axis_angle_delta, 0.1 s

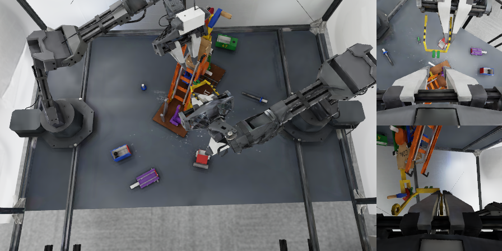R -20 -27 304, 76 42 -49, -44 89 8, 5. L 71 -13 328, -61 -28 -74, -51 85 11, 27. Camera -319 -13 968, 30 1 -95, -2 -100 -1

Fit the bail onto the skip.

right position: 0.0 0.0 0.0; rotation: 0.75 0.63 -0.18 0.1; gripper: 0.0
left position: -0.4 -0.1 0.7; rotation: -0.81 0.27 -0.52 3.2
